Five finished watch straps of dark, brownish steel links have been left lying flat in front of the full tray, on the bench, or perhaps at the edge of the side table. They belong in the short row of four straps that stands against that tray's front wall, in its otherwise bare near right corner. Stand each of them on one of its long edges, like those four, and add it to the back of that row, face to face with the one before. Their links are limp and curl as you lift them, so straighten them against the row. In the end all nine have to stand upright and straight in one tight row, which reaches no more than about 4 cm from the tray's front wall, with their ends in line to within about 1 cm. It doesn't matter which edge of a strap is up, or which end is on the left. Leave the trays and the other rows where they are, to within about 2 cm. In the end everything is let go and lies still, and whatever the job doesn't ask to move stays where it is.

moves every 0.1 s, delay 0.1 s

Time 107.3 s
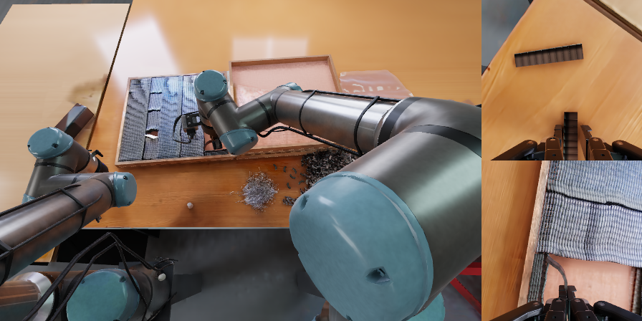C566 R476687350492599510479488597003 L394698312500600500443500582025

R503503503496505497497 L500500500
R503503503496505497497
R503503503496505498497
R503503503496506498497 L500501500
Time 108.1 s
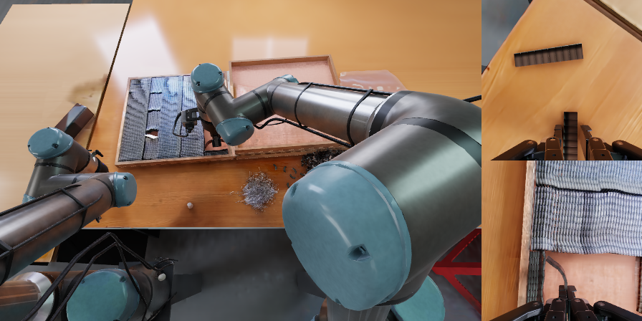C566 R478688351497600504488496599003 L394698312500600500443500582025

R503503503496505497497
R502502502497504498497
R502501502498503499497
hold
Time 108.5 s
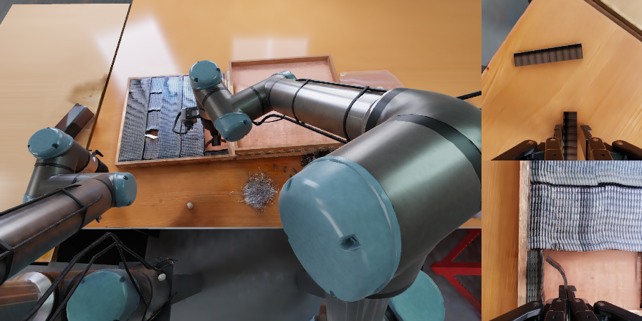C566 R478689351500600501492499600003 L394698312500600500443500582025

hold
hold
hold
hold
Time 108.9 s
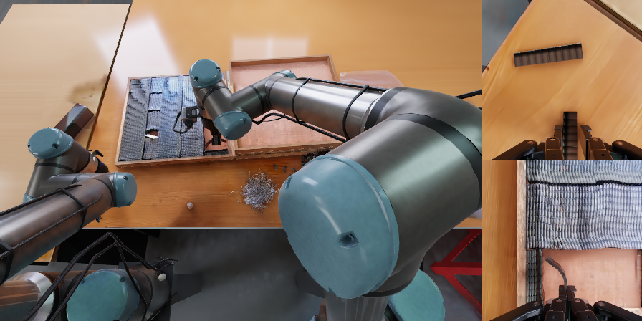C566 R478689352500600500493500600003 L394698312500600500443500582025

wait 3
R499504499 L500499499
R498507497 L500497499
R498511497 L500497499
R499514496 L500497499
R499515496 L500498500
R499516496
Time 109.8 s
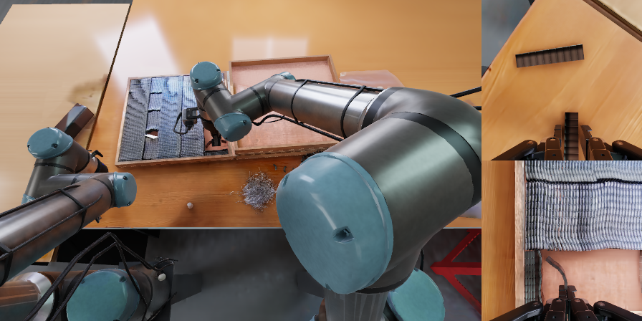C566 R478691352500600500494500600003 L394697311500600500443500582025

R500513497 L500500501
R500511498 L500501501
R500507498500500500514
R500503498500500500509
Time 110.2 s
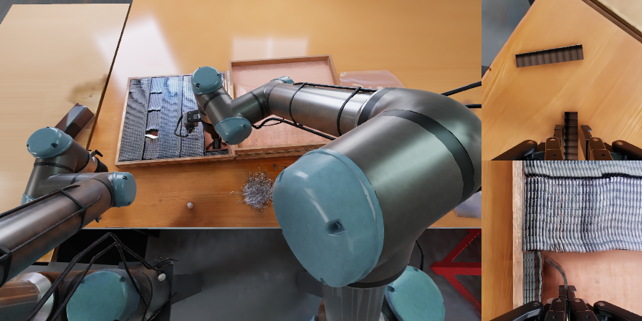C566 R478694351500600500493500600003 L394697312500600500443500582025

R500498498500500500509
R499494498500500500509
R499488498
R499482498
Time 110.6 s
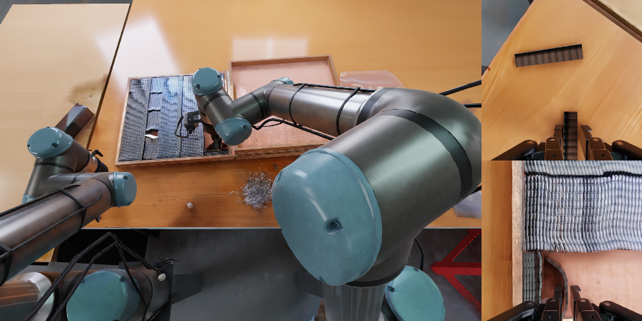C566 R478694351500600500494500600013 L394697312500600500443500582025

R499482499
R501486493500500500540 L500500499500501500475
R502492488500500500540 L500500499500501500475
R503496485500500500540 L500500499500501500475
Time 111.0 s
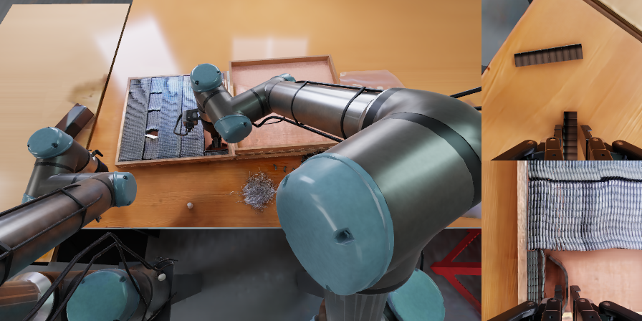C566 R478691350500600500494500600012 L394697312500600500443500582025

R504500481500500500540
R504502479500499500540 L500500500500500500483
R504502481500499500528 L500500500500500500483
R503505486500499500518 L500500500500500500483
